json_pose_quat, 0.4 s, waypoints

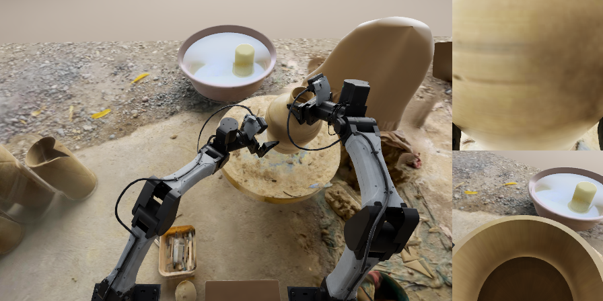R 563 -235 291, 71 56 -42, 62 -78 1, 73. L 521 -151 173, 42 -90 -16, -91 -42 -2, 98. Camera 28 -9 892, 50 1 -87, 2 -100 0
{"right": {"position": [0.563, -0.235, 0.291], "rotation": [0.175, -0.794, -0.279, -0.511], "gripper": 0.073}, "left": {"position": [0.521, -0.151, 0.173], "rotation": [0.344, 0.637, -0.415, 0.551], "gripper": 0.098}}

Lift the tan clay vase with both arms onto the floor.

{"right": {"position": [0.552, -0.220, 0.330], "rotation": [0.188, -0.780, -0.289, -0.522], "gripper": 0.032}, "left": {"position": [0.523, -0.153, 0.218], "rotation": [0.338, 0.622, -0.403, 0.580]}}
